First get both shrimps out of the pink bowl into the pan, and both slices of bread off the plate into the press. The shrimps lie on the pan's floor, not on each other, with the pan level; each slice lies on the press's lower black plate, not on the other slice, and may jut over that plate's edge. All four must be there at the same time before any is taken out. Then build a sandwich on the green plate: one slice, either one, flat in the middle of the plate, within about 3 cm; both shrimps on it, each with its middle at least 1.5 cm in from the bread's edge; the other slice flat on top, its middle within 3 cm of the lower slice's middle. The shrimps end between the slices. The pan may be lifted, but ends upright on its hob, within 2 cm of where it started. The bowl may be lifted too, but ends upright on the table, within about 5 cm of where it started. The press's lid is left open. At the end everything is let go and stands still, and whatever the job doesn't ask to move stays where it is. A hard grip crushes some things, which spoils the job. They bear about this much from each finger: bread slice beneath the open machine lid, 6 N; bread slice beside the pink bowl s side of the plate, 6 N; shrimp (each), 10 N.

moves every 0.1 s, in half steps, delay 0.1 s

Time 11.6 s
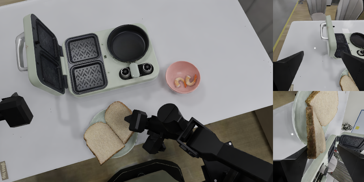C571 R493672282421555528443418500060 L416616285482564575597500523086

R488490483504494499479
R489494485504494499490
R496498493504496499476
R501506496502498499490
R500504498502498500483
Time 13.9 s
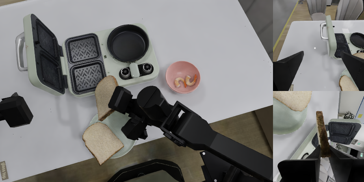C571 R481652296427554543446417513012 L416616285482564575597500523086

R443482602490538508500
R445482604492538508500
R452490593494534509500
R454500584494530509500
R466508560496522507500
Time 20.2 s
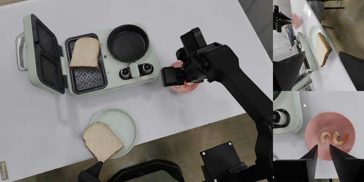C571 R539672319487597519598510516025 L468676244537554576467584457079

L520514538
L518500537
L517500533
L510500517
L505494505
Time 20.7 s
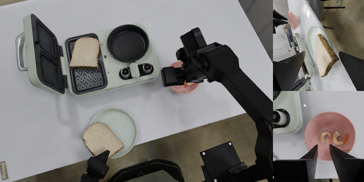C571 R539672319487597519598510516025 L472679252538555575466583456079

L500486502501502502487
L497478503501502504487
L490474508501498504491
L481472510501492502500
L474478513503486505483
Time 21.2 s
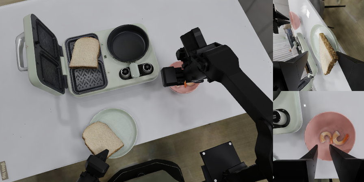C571 R539672319487597519598510516025 L472676253537555575464583457064

L473484512503484505494
L473490512501484502480
L475492511500486502493
L482498508500490502478
L487504505501492502494
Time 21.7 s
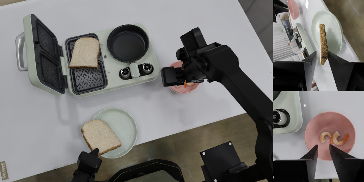C571 R539672319487597519598510516025 L465672256525555580467582454026

L494504501501496502484
L496504501
L500500500500500500495
hold
hold
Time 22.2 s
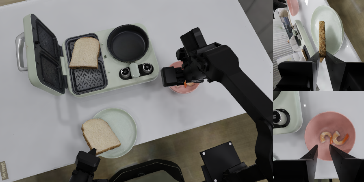C571 R539672319487597519598510516025 L464672257522555581468582453011

hold
hold
L500492500
L500482500
L499470498
L497462493
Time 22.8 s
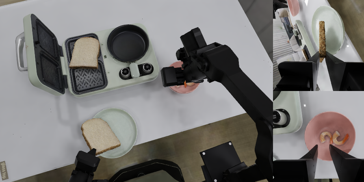C571 R539672319487597519598510516025 L464670257522555581468582453011

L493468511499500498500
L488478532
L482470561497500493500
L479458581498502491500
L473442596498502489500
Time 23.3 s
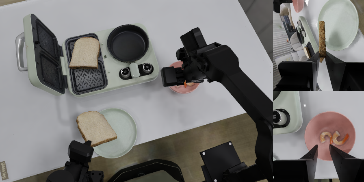C571 R539672319487597519598510516025 L461662265523556580471582451011

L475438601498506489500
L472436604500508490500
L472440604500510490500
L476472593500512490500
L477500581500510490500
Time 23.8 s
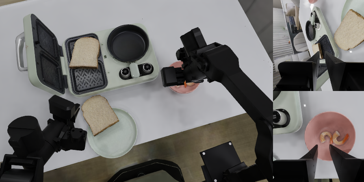C571 R539672319487597519598510516025 L454648290533553578477584452011

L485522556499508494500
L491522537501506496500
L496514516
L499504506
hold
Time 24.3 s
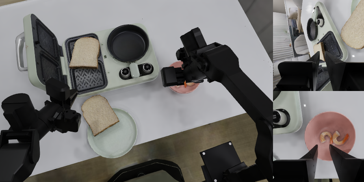C571 R539672319487597519598510516025 L451652300540552576478586453011

hold
R487500493505486497540 L489502487498494501540
R475500484510474494540 L478504470496490501540
R448498467519450490540 L460508443491478502540
R430496457526432487525 L446512424489470502540
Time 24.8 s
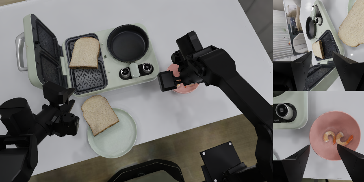C571 R535672316486597522595507529067 L448652296536553577479585451053

R407494441535410483511 L432514402487462501526
R396496435542400479500 L423514392485454503509
R389496431546398478500 L421514389485448503500
R389496431546400478500 L421516387485446503500
R389496431549404476500 L431516400487448501500
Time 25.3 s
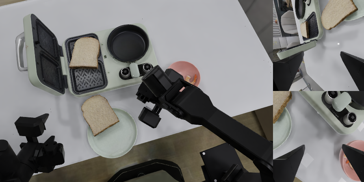C571 R510671301476589538544475586084 L431655271505563578499578437085

R389496431551408477500 L440512412490452500500
R389494431552414479500 L457508439492464500500
R391496431554418478500 L469506458494474501500
R405496441548432480500 L488502481498488501500
R419498450540446485500 L495500495
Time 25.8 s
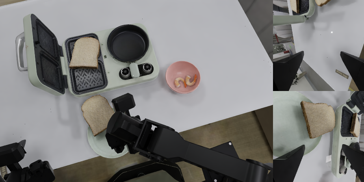C571 R483670283457576549469437571084 L420657255480569570519573434085

R446498469529466490500
R464498477520476492500
R484498490509490496500
R494498499
hold
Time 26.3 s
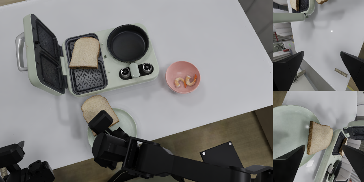C571 R472669277450570551449429548084 L419657254479568570519573434085

hold
hold
R495512505
R489524512
R484536517
R481542518
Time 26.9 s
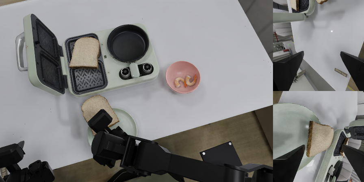C571 R471673279450570551450428549084 L419657254479569570519573434085

R485540513
R492532508
R489522512
R484512515
R484504517
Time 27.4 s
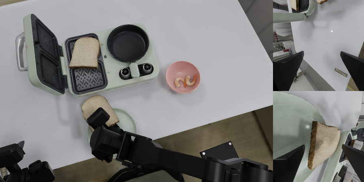C571 R468681282450570551450429549084 L419657254479569570519573434085

R486500515
R489496512501500502500
R490494508503500503500
R493486504507500506500
R495478503510500511500
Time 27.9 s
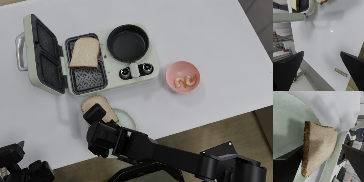C571 R465680285449568552451427548084 L419657254479569570519573434085

R500480500510500511487
R502486499510500511487
R503490497510500509479
R503490497508500508489
R500488498505500505476
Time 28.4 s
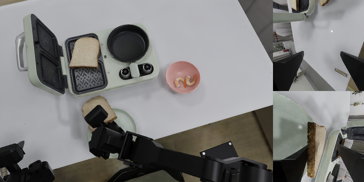C571 R465676285444559557457419541056 L419657254479569570519573434085

R498488500501500502489
R497490503500500500474
R498496501500500500491
R500500500500500500483
R500504498
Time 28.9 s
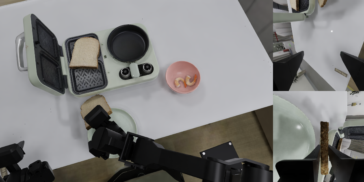C571 R464674285443558558459418540016 L419657254479569570519573434085

hold
hold
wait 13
R508488494
R513474487500498500500
R516458485
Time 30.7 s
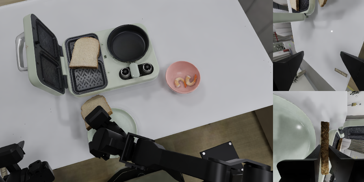C571 R465674284443558558458419540013 L419657254479569570519573434085

R514452485500498500500
R509432490
R505416495
R495424513501502502500
R489442530503506503500
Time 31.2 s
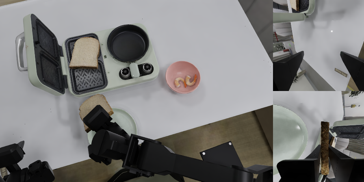C571 R467659282442558557457419540013 L419657254479569570519573434085

R479468557505510505500
R471486573505512505500
R466498583505512505500
R465498580505512505500
R472498559505508503500
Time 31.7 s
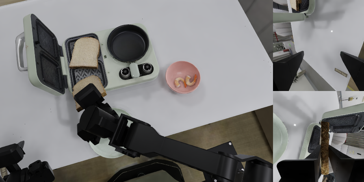C571 R461654298446554564464416541014 L419657254479569570519573434085

R482498543503506503500
R491496521
R496496507
R500496502
hold
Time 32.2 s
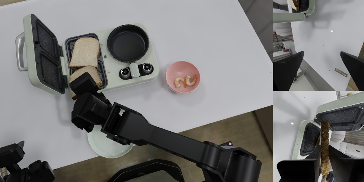C571 R458655305448552567466415540014 L419657254479568570519573434085

R500496500
R500496500
R501496502
R500496500
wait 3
R497516503
R494536507
R495546505
R498548501
R498528500
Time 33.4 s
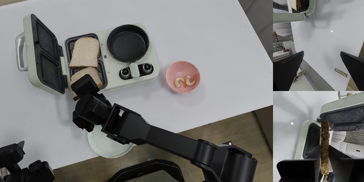C571 R457661306447552567467415540014 L419657254479568570519573434085

R500512498499498498500
R501508496495500495513
R501514494493500494513
R501520496493500494522
R500522498493498496513
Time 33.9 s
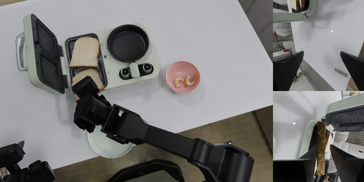C571 R457664306449555566465417542032 L419657254479568570519573434085

R498522500495498495521
R498520501495500495512
R497518503495500495522
R497516505495500497513
R503508497497500497521
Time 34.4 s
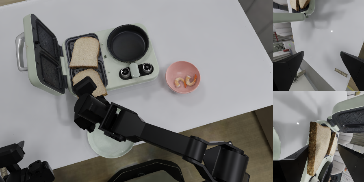C571 R457668306451560563462420546069 L419657254479568570519573434085

R511504486499500498512
R515504481500500500507
R515502481
R518500477
R520498474
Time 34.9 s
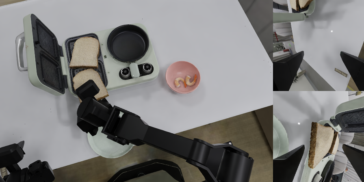C571 R460669303451560563462420547086 L419657254479568570519573434085

R524486485494504501460
R529472500489510504460
R551456512475522511460
R570450516466530515476
R595464522454546520500 L514500511502506500480
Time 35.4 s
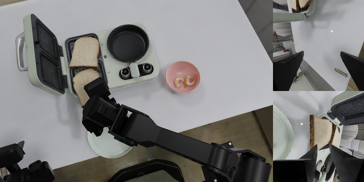C571 R467663301454564562468423555027 L419657254479568570519573434085

R611484526447558523500 L527502525504510501480
R627514527443570526500 L549508546506514501491
R633534529440576527500 L566512562505518503509
R635548529441584525500 L584512579507520504500
R635550529443590524500 L593514587510518502500
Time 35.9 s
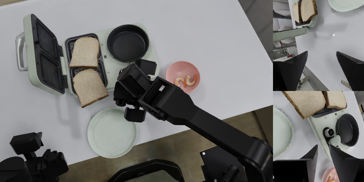C571 R495660309469581550522455587025 L428658263486566574512575435066

R633544529445598524500 L598516593512512503500
R633544529447602525500 L595514594512508501500
R619532526454594520500 L585510583510506500500
R604522522460582515500 L574510571509504498500
R569510514473558510500 L552508549507500497500
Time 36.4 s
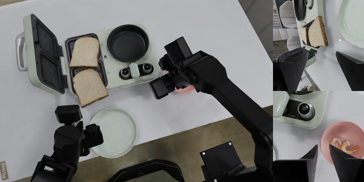C571 R531671317486595527592503540025 L453663286494559581503581441064

R545506508482540508500 L534506532504498499500
R520504503491518504500 L515502516
R506502499496506501500 L505500505
hold
hold
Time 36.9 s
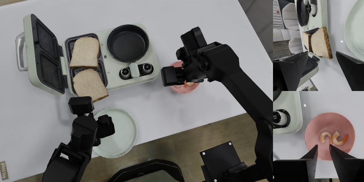C571 R539672319487597519598510516025 L459664292494557582503582443064

hold
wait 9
R500514502
R499528504499496498500
R496548507497494497500
R493558511497492497500
